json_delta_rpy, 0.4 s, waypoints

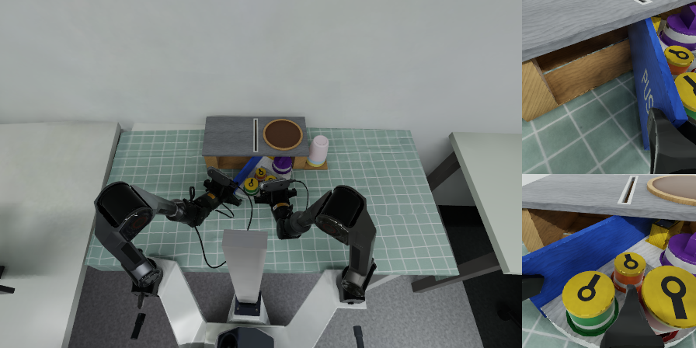R 317 -58 73, 89 23 -40, 24 -97 -1, 44. L 307 70 72, 72 -45 -53, -52 -85 0, 8. Camera -162 -24 914, 52 0 -85, 3 -100 2

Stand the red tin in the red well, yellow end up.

{"right": {"position": {"x": -4.7, "y": -2.7, "z": -2.9}, "rotation": {"roll": -0.3, "pitch": 0.3, "yaw": -0.3}, "grip": 0.00}, "left": {"position": {"x": -0.1, "y": -0.2, "z": 0.0}, "grip": 0.02}}
